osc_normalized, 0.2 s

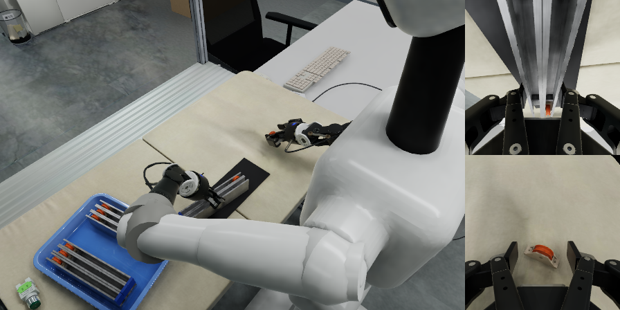R 423 -326 36, 78 -20 -59, -14 -98 14, 63. L 388 27 47, -9 -53 -85, 98 -18 0, 43. Camera -22 428 881, 43 -50 -75, -76 -65 0

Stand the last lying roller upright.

[0.000, -0.008, 0.014, -0.030, 0.134, 0.192, -0.33, 0.000, 0.000, 0.000, 0.000, 0.000, 0.000, 0.99]
